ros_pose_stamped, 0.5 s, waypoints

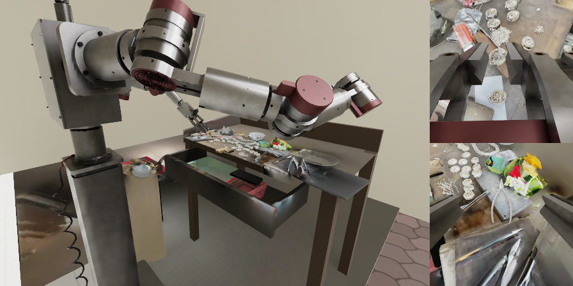R 586 -415 265, 37 66 -65, 87 -49 0, 82. L 563 80 206, 36 -62 -70, -87 -49 -2, 20. Camera -225 -849 517, 65 70 -31, 73 -68 -1
right_pose: {position: {x: 0.5863, y: -0.4146, z: 0.2654}, orientation: {x: -0.783, y: -0.460, z: -0.361, w: 0.211}}
right_gripper: {position: 0.0817}
left_pose: {position: {x: 0.5629, y: 0.0796, z: 0.2057}, orientation: {x: 0.792, y: -0.470, z: 0.341, w: 0.188}}
left_gripper: {position: 0.0204}

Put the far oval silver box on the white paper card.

right_pose: {position: {x: 0.5864, y: -0.4145, z: 0.2655}, orientation: {x: -0.783, y: -0.460, z: -0.362, w: 0.211}}
right_gripper: {position: 0.0826}
left_pose: {position: {x: 0.5678, y: 0.1165, z: 0.1980}, orientation: {x: 0.847, y: -0.363, z: 0.360, w: 0.148}}
left_gripper: {position: 0.0138}
